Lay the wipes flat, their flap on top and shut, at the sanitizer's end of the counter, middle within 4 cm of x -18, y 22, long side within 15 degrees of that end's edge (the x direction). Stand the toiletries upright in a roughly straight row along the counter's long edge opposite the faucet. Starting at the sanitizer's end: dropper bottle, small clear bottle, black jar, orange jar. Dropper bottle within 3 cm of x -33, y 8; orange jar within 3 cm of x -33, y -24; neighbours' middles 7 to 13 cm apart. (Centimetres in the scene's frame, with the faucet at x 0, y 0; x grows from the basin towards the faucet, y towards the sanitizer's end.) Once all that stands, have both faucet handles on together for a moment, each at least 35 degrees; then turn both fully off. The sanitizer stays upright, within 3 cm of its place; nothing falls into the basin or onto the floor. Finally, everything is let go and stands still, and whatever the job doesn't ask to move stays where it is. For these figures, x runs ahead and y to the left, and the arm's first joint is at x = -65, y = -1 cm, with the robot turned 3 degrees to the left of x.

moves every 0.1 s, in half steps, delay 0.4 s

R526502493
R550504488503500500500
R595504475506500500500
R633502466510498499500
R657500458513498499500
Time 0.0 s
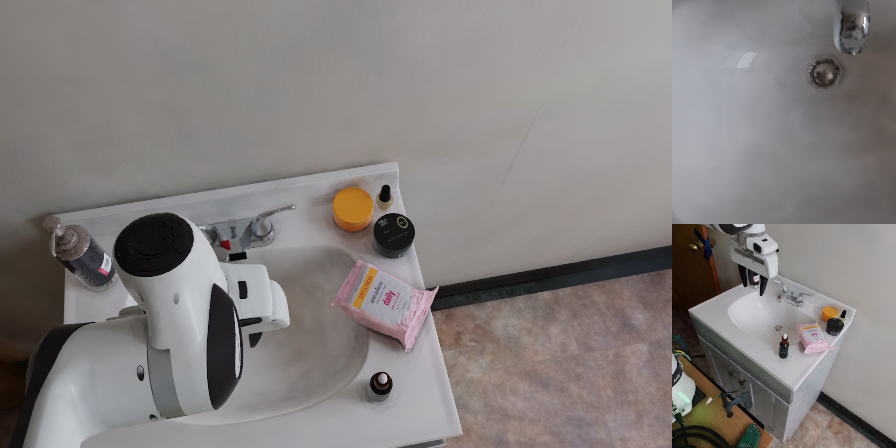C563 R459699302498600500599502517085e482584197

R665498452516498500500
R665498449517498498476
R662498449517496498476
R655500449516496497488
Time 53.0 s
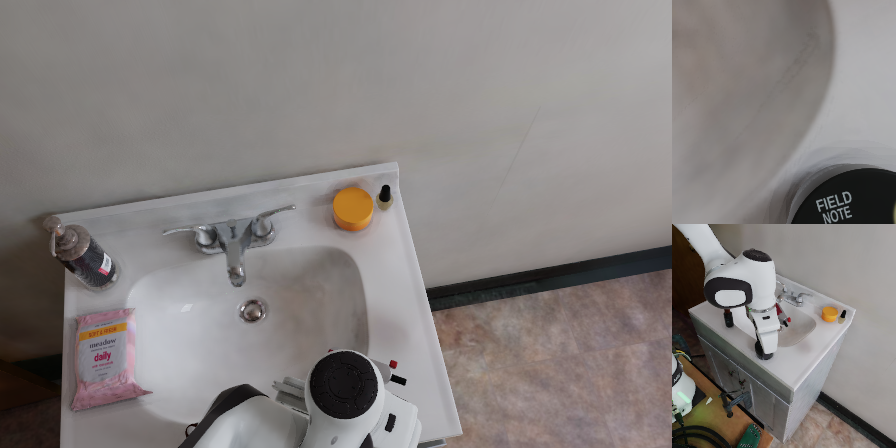C563 R503732280501600501594499465084e474584208

R501496502
R500496497
R502496496
R502496496
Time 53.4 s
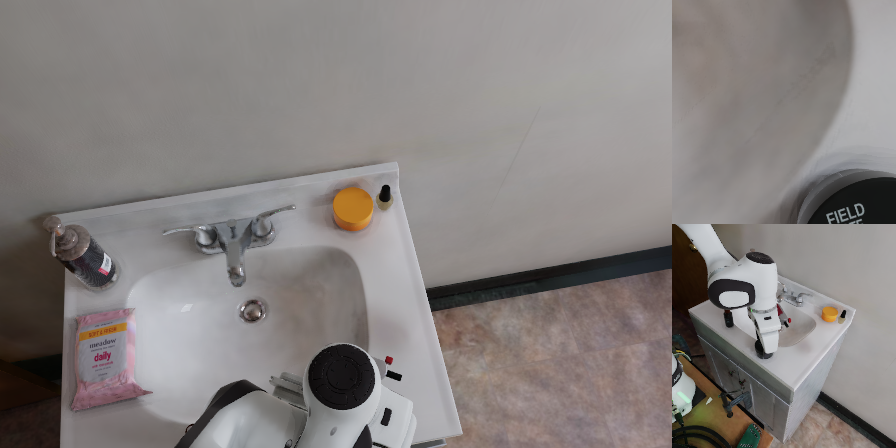C563 R502734282500600500594500465085e476584211

R502496496
R502496496
R502496496
R502496496
R502496496
R500496494
R500498494
R499500496
hold
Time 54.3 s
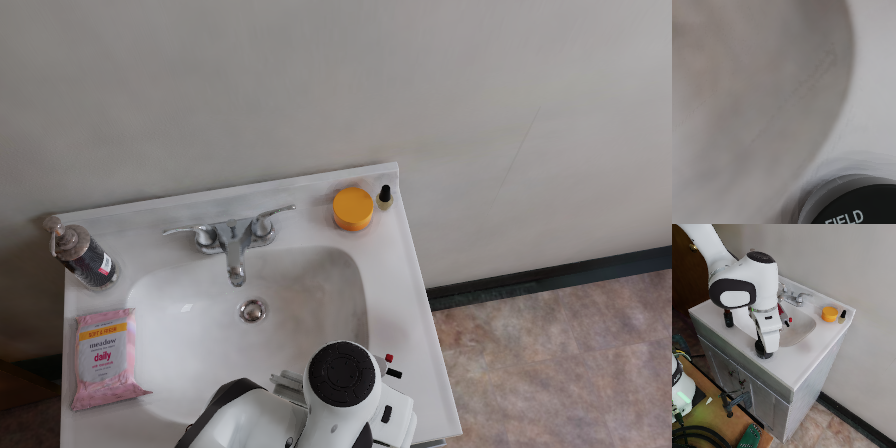C563 R502734282500600500594500465085e476584211

hold
hold
hold
hold
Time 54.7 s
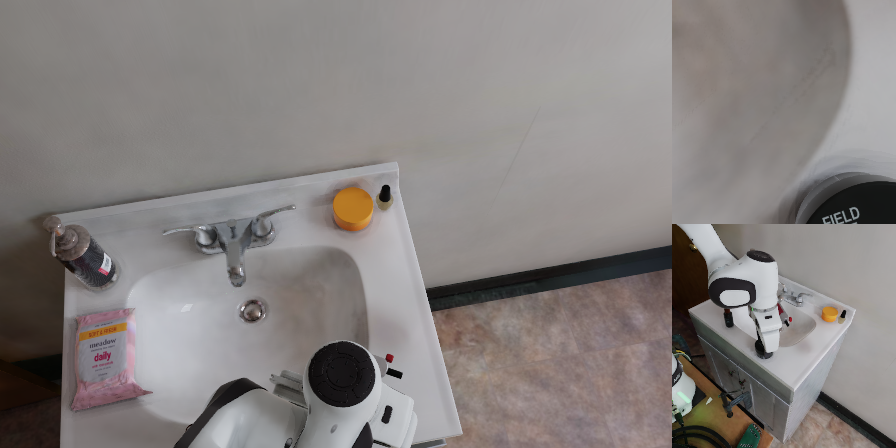C563 R502733282500600500594500465085e476584210

hold
R498480501
R498458501
R499430508
R499408517
R499410572513500499500
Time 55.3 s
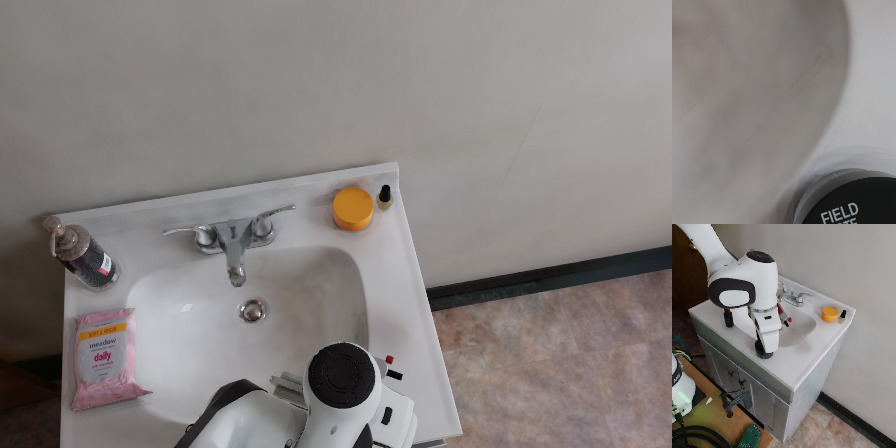C563 R502733281500600500594500465085e475584209

R500422622521500497500
R497446664526500496500
R497470688524500497500
R500490704524498497500
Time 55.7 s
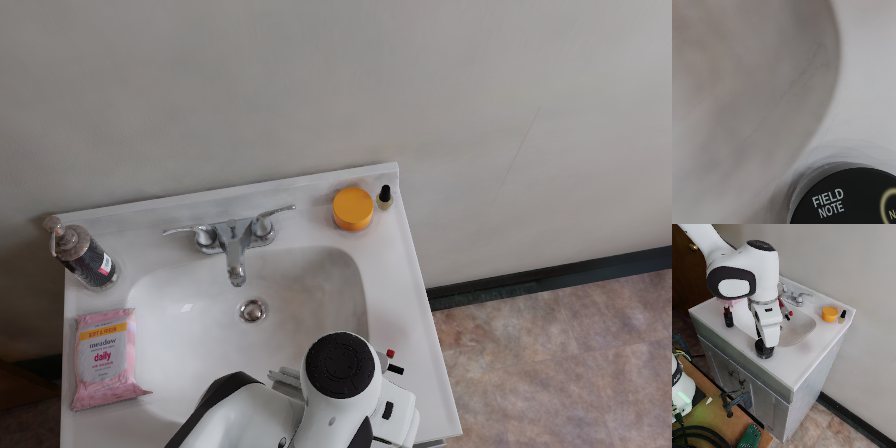C563 R502726282502600499594498466085e470585203

R504504714526500499500
R505510719527500503500
R503510723528500505500
R502508724528500508500
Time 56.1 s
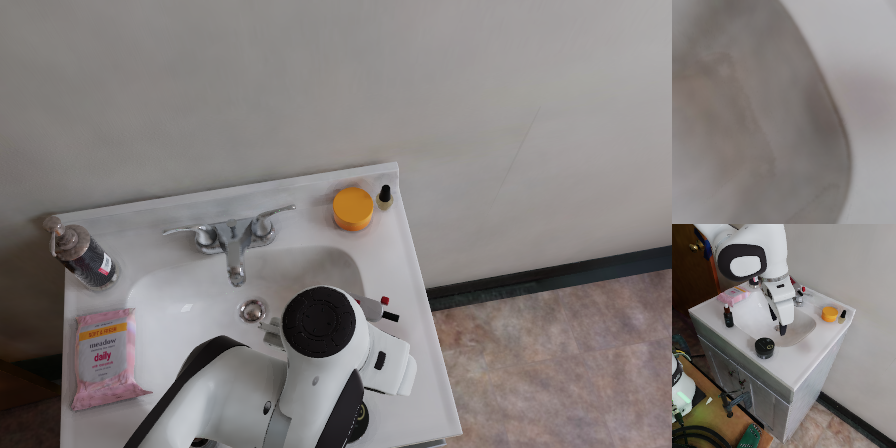C563 R503713305510599514594495467085e471585206

R502506724528500508500
R501508696526500509500
R503514667521500508500
R498520613514500509500
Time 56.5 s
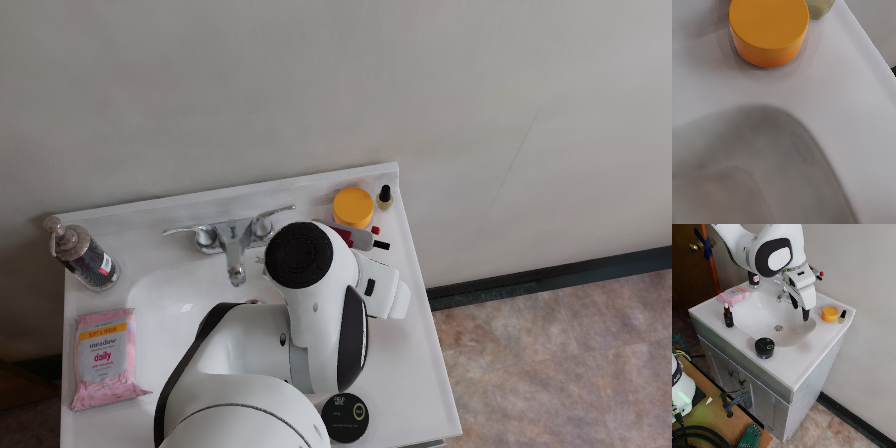C563 R504711330515596525595493469085e482586221

R495522571508500509500
R497520540504502507500
R500516524502502506500
R501512520
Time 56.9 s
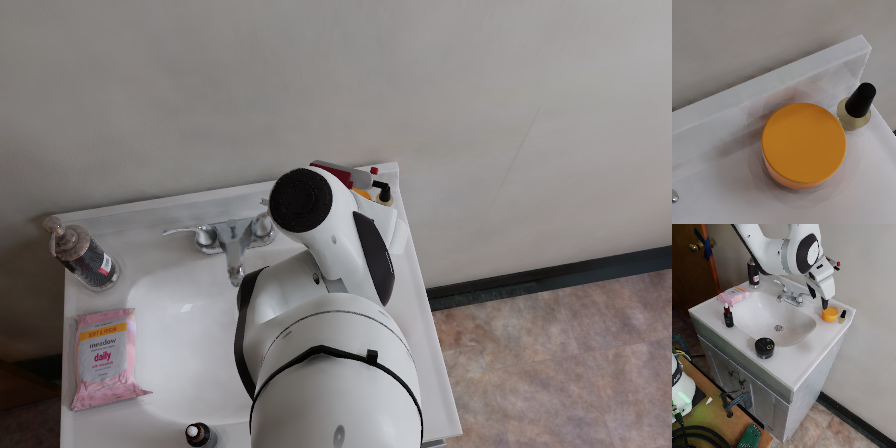C563 R505710357515592537595497469085e497591236

R502512517
R502514514
R501512510
R501508507
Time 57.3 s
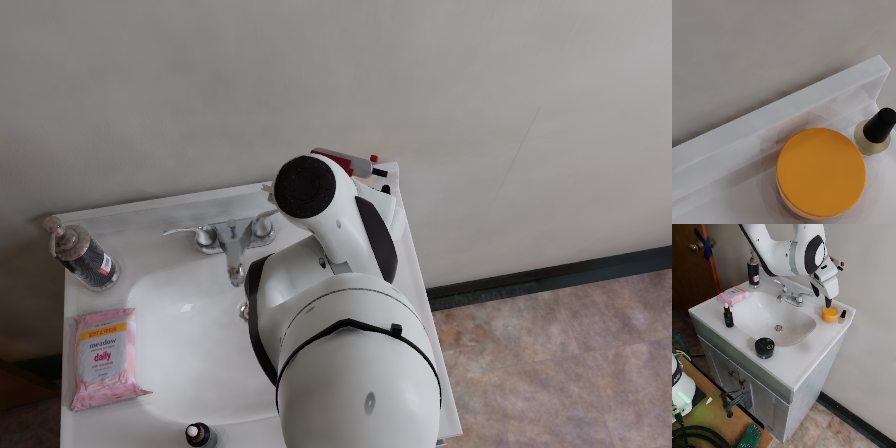C563 R504710360514591538595498469085e500593240

R498502504
hold
R499496498
R500496497
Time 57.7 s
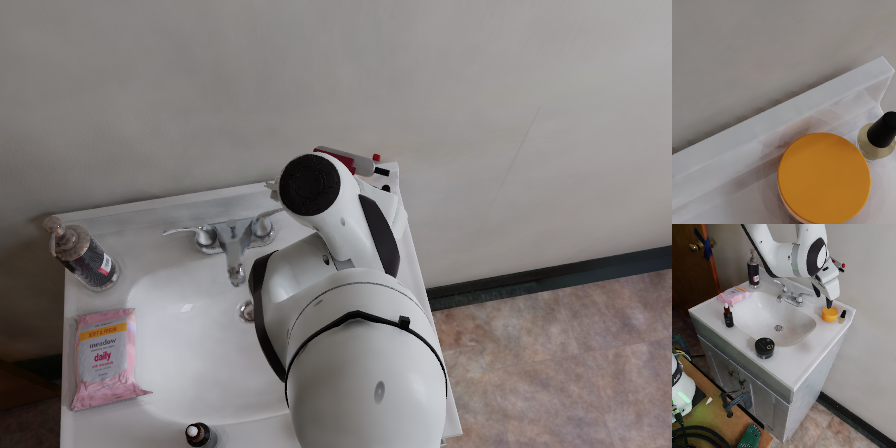C563 R504712362513592538595500468085e501594241

R502496496
R502496496
R502496496
R502496496
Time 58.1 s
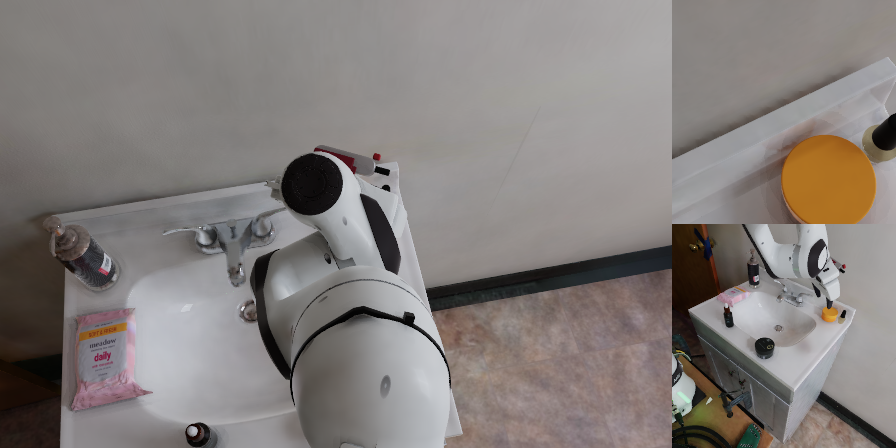C563 R504712362512591539595501468085e502595242

R502496496
R502496496
R502524506
R505550514
R504582526
R500608540
R500612545
R501608550
R505582554
R507558560
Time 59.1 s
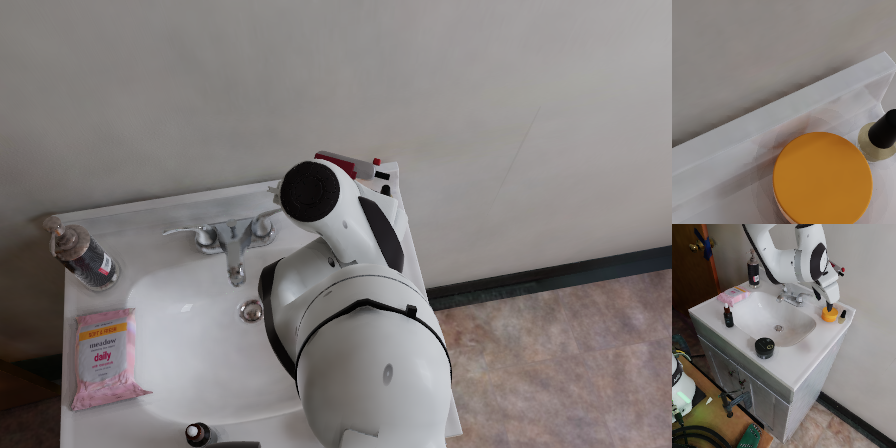C563 R505717363515591539595498468085e503597245

R510536563
R510526560
R508522543
R505520524
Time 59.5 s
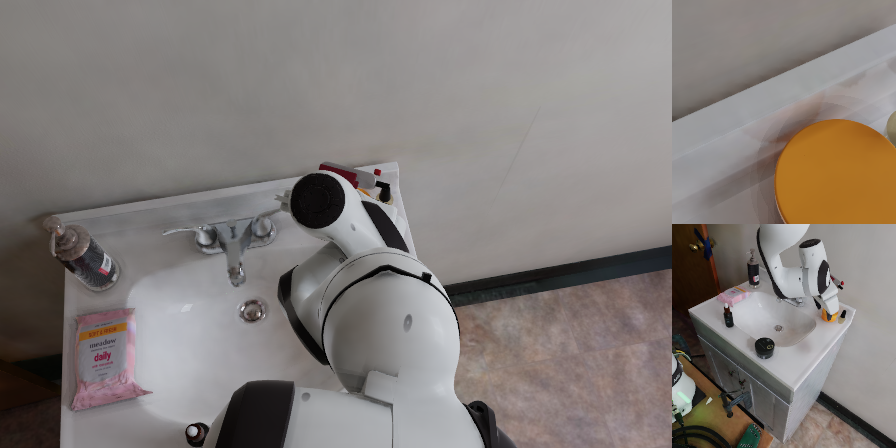C563 R506730367513592538595499468085e506605254

R504520510
R503518503496496498500
R501516502496496498500
R502516499496496498500
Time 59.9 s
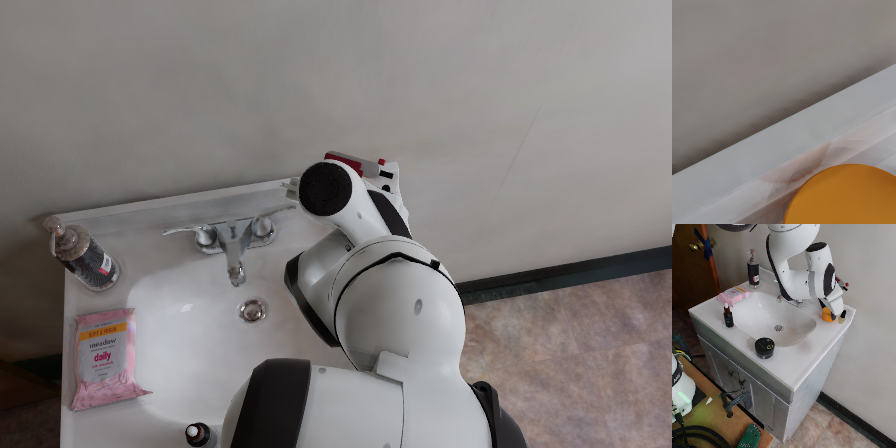C563 R507732374512591540594502467085e508609258

R502516499
R502516499
R502516499496496498460
R502516499496496498460
R500516500496498498460
R500516500496500498460
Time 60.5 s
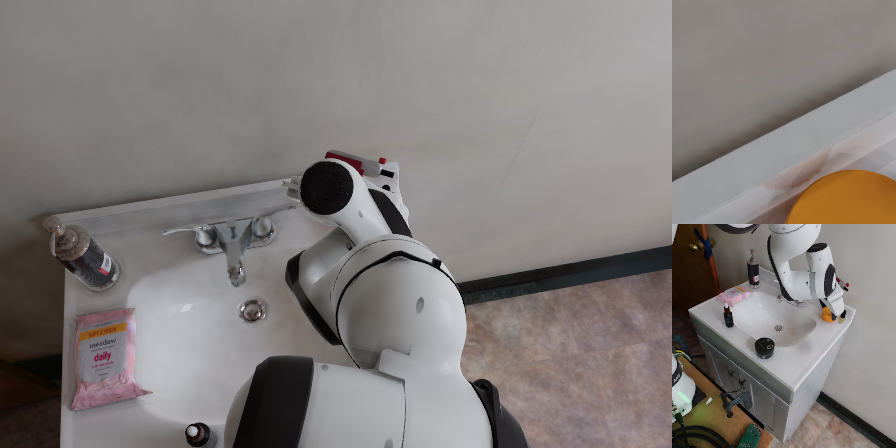C563 R508732374512591540594502467085e508610259

R500516500496500498460
R500494484
R501474470
R500456463
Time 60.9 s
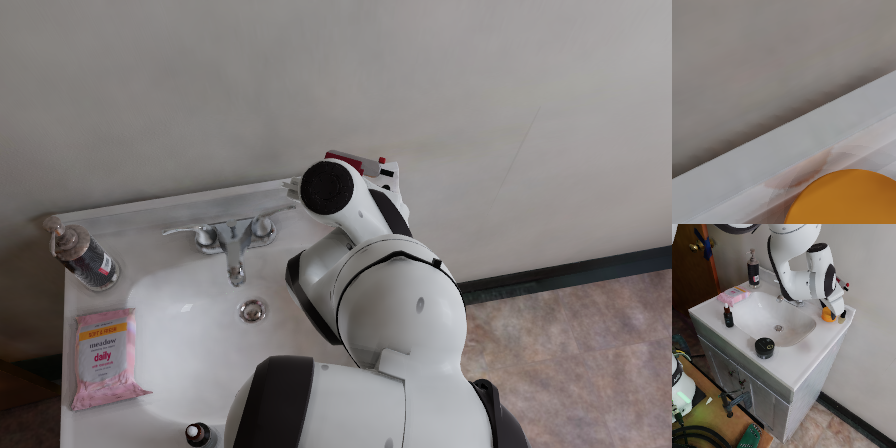C563 R508732375512591540595501469072e508610259

R502436456
R500438460
R501444467
R498458473
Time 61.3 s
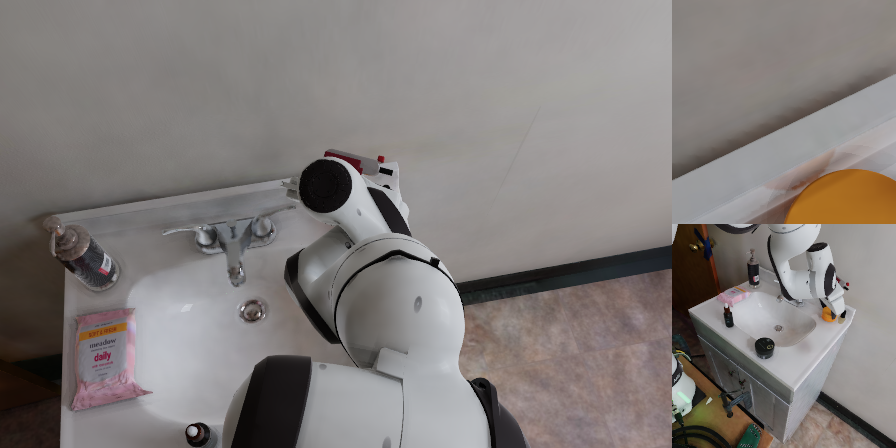C563 R508732374513591539595500469072e508609259

R496468477
R496474480
R497474481
R500474484
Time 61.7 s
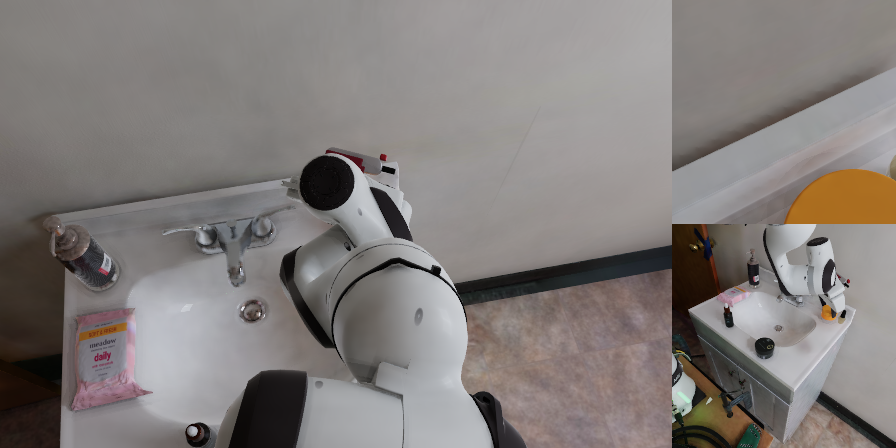C563 R508728372513591538595499469072e508606256

R501480489
R499488493
R500496497
hold
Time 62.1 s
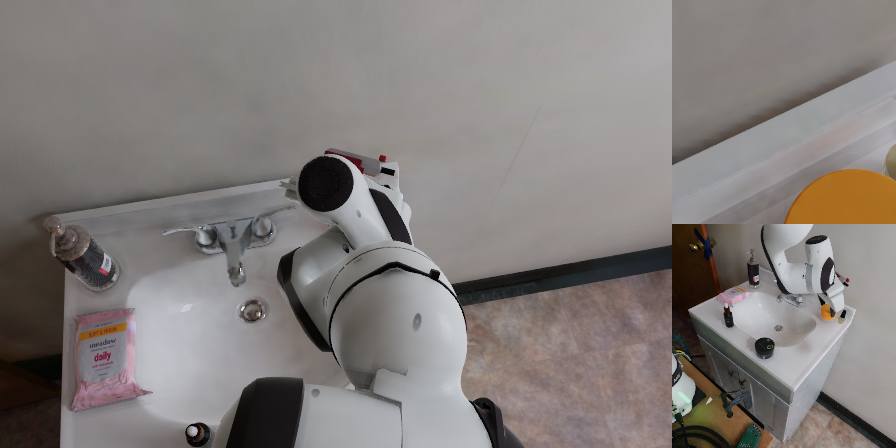C563 R508726370513592538595500469072e507604254

R500504503
R500504506
R500504506
R500504506
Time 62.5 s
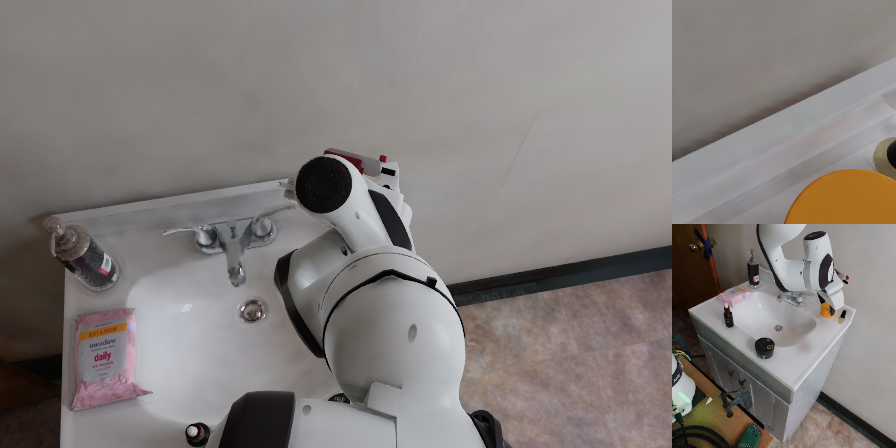C563 R508724369513591538595500468072e506602252

R500504506
R500504506
R500504506
R500504506
R507500478501502502490
R513494448501504502490
R525486398501510502490
R534474353503514500490
R540464321503518500490
R542458302503522497490
R541458292503526497490
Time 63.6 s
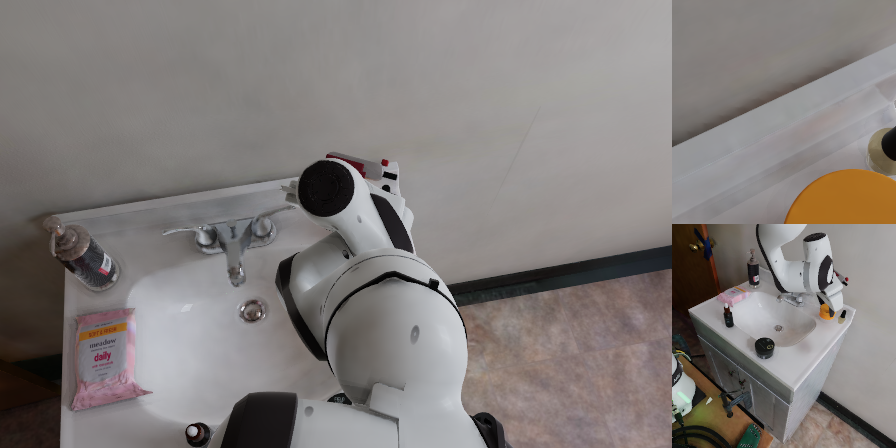C563 R509725365513592537595500468072e506601249

R538460291504532499490
R537466293506550498490
R536470296506568498490
R534480314507580496490
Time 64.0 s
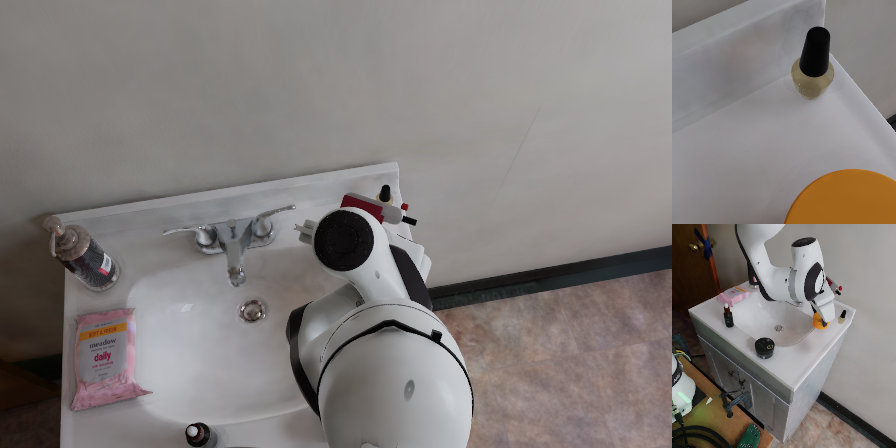C563 R516724342515592535592500461072e501593237

R531490332506588495490
R528500353505592493490
R526508371505592493490
R522520398505576493490
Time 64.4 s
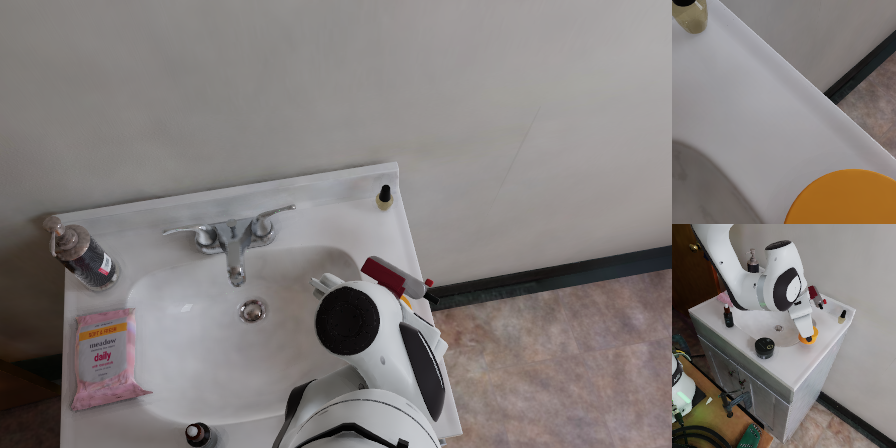C563 R522722314524593529577500437072e490586222

R521532418505562493490
R518538447505540493490
R512542471505522496490
R505542488504512499490
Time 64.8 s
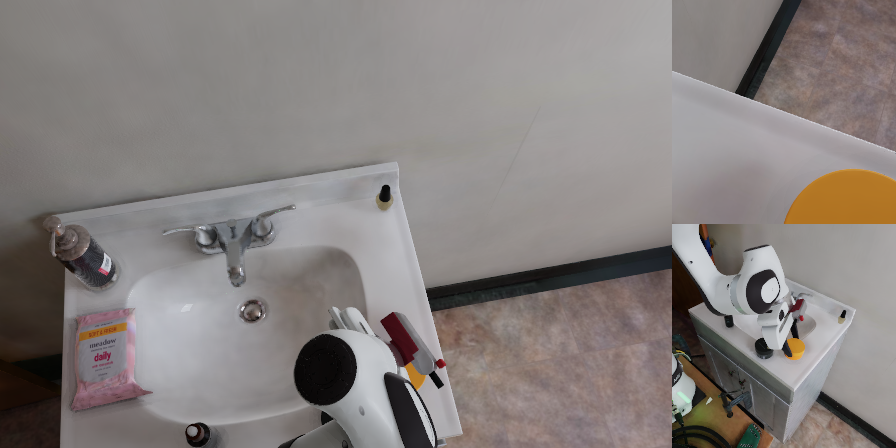C563 R526725295534593516543499410072e481584215

R501542502504508502490
R499530511503506503490
R499520514
R492518509
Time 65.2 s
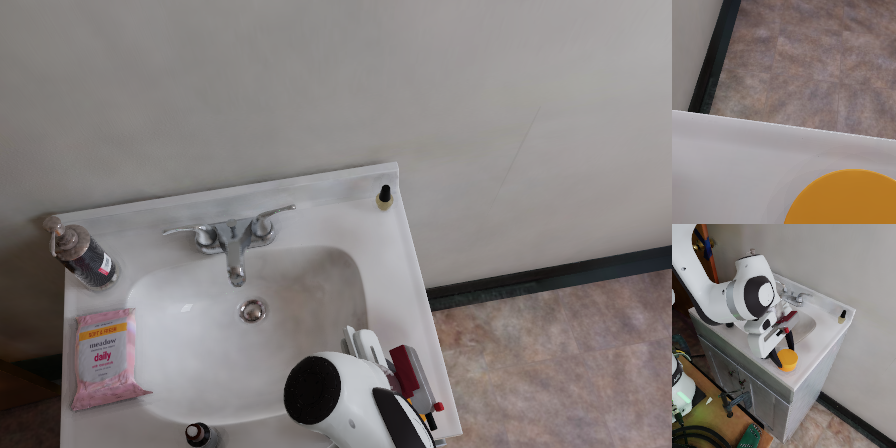C563 R528730287540591511530498404072e480584216

R489516502
R489516499
R487516498
R489516496
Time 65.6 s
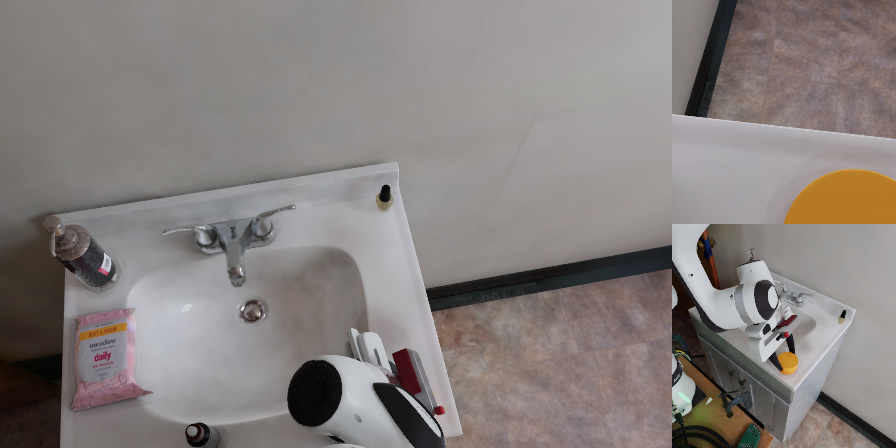C563 R529732288541591511528499404072e484585220

R489516496
R489516496501500504514
R489516496501500504514
R489516496501500504511
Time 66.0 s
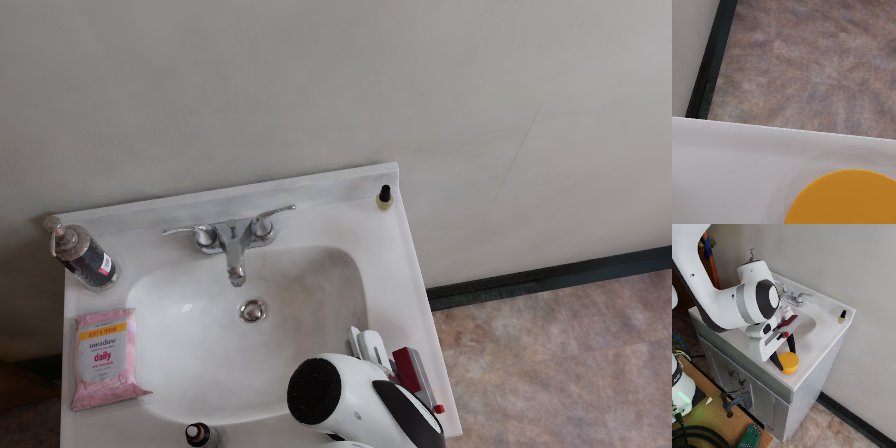C563 R529732288541591511527499404072e485585220

R494508500
R501500504
R504494507e502500496
R504492507e499498493
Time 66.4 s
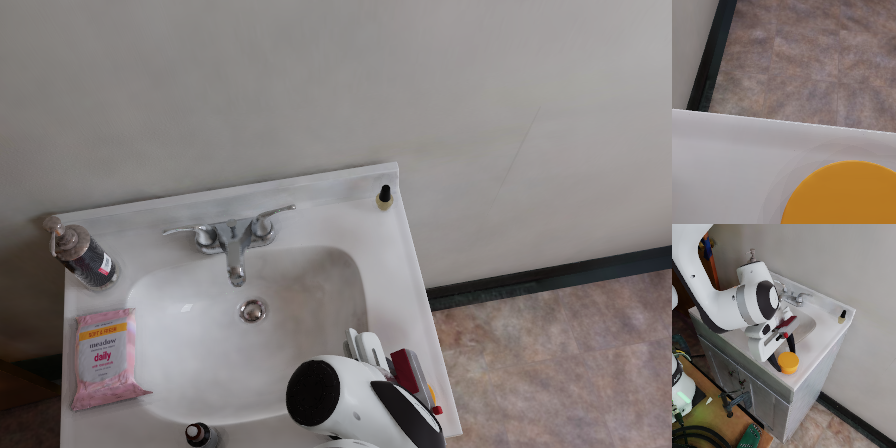C563 R528734287539591510528499404084e486585221

R501492504e499498493
R501494502e499498493
R500496500
hold
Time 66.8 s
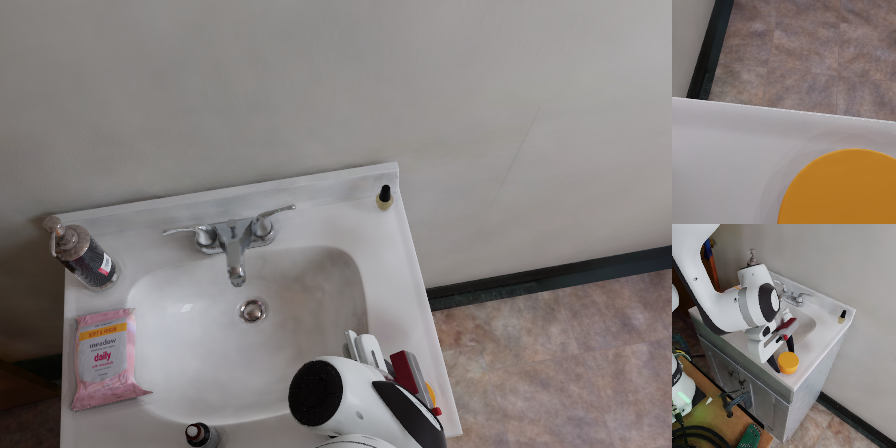C563 R528735288539592510528499404084e488585222

hold
hold
R492478497
R483460493
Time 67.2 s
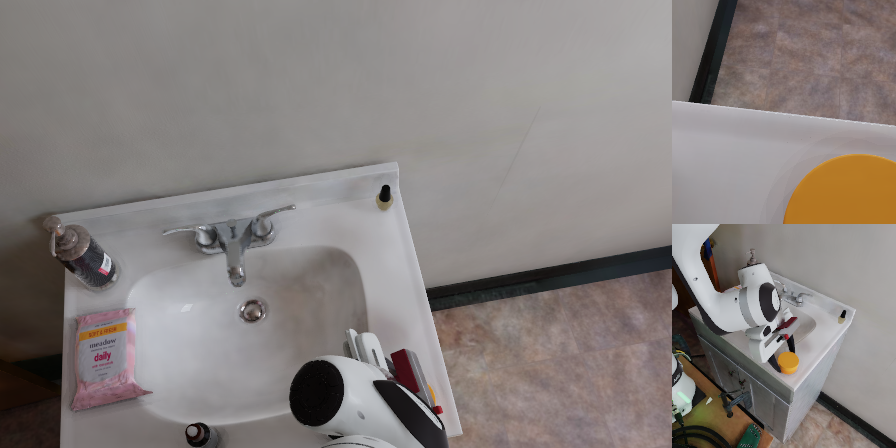C563 R528735288539592511528500404084e488585221

R477440489
R473424481496494495500
R475408508495472494500
R481398536493454492500
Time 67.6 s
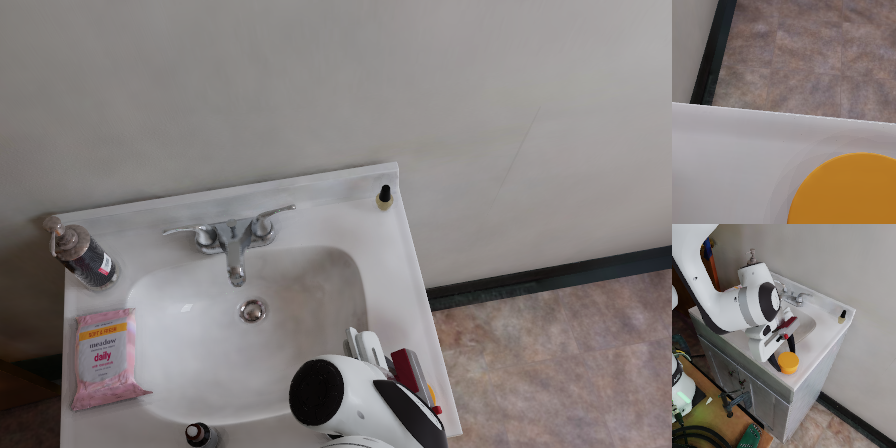C563 R527733289537592511524502403084e485585219

R495410582492430494500
R508430618489414496500
R517450647486404499500
R521470667484400503500
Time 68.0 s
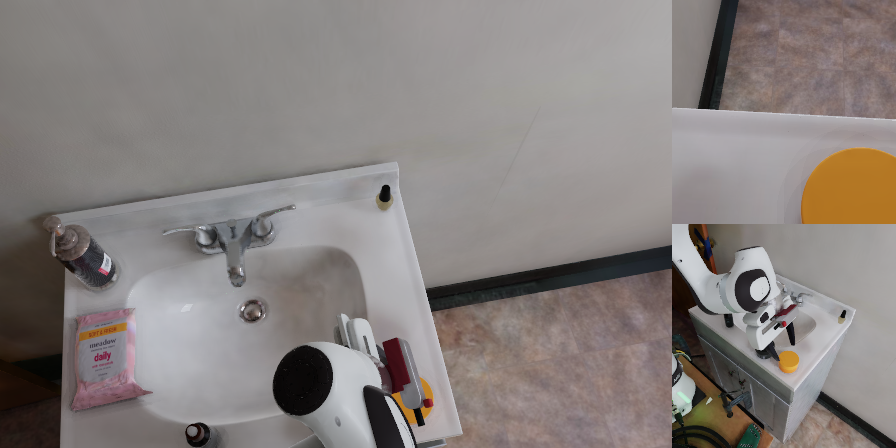C563 R522721293537592515529504404084e476584210

R517494684483398505474
R515512684483402505474
R510526645486422502486
R509534641487424501500
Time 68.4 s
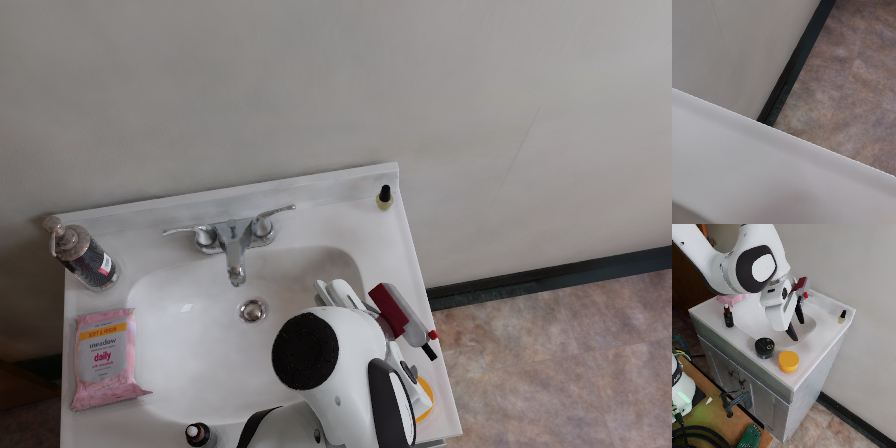C563 R523707312531591529564503423084e479584207

R504536602489438499500
R505534615489430499500
R503530585490444498500
R500532612489430499500
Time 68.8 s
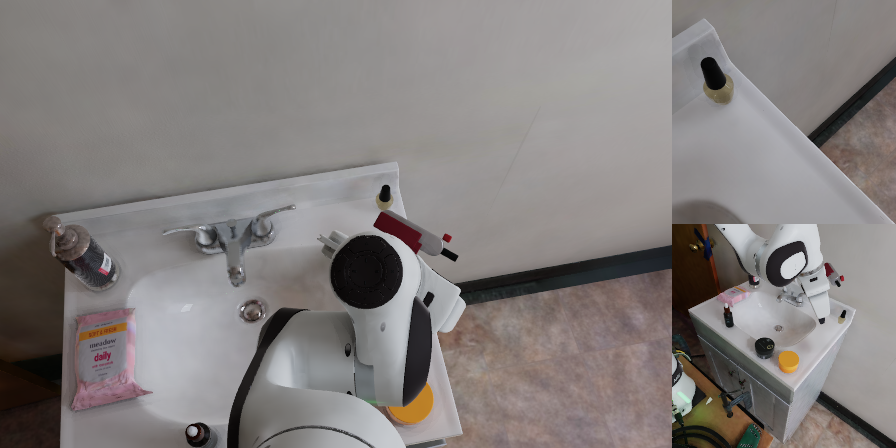C563 R524705332518592535586502449059e488585218

R495538637489418499500
R496540639487420501500
R500544630491428502500
R501542589493450504500
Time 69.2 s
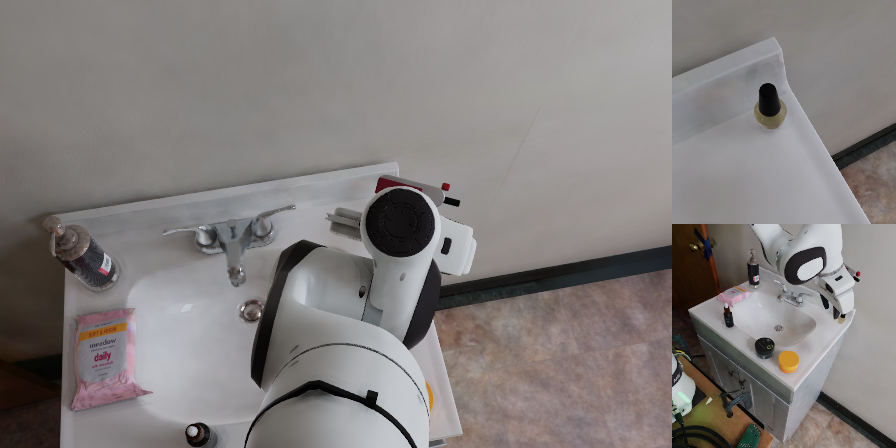C563 R525706347510593537596501473059e493589231

R499536554494466505500
R495526525494476505500
R492516509495480504500
R491512502495484504500
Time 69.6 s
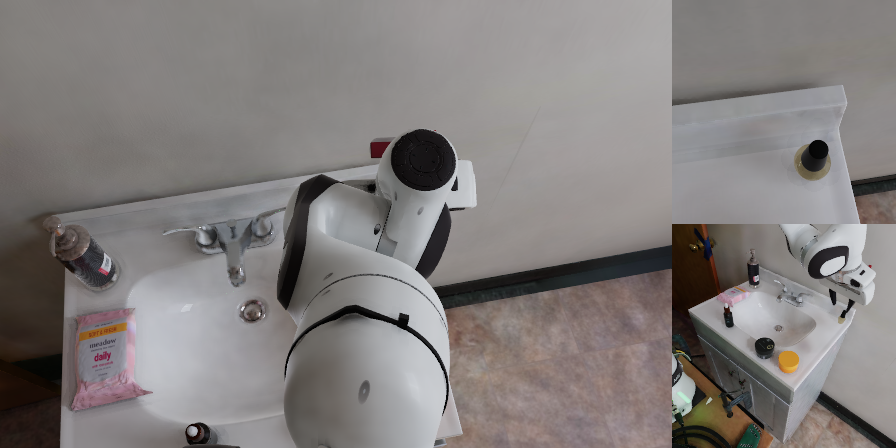C563 R525708364501594534600498504059e499595243

R492512499495484504500
R494512500497486503500
R498510501498488501500
R500508503500490500500
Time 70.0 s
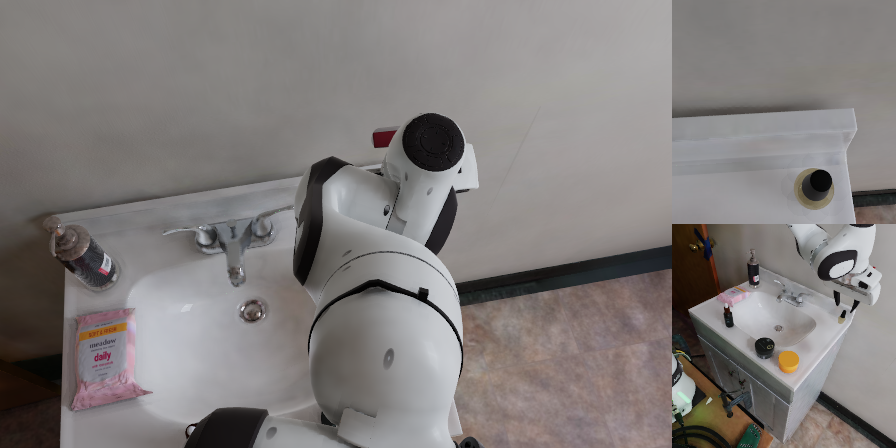C563 R525711369498594533599499511059e502599248

R498504501500494500500
hold
hold
hold
